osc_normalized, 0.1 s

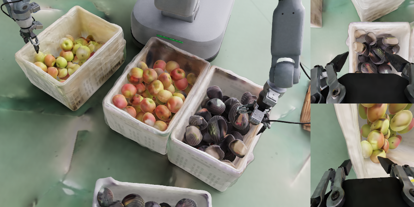R 412 -649 261, 16 0 -99, 34 94 6, 76. L 563 485 401, 34 -12 -93, -20 -98 6, 101. Camera 1193 262 1496, -48 -13 -86, -33 94 4

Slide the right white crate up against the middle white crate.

[0.100, 0.081, 0.022, 0.027, -0.035, 0.030, -0.44, 0.000, 0.000, 0.000, 0.000, 0.000, 0.000, -0.99]
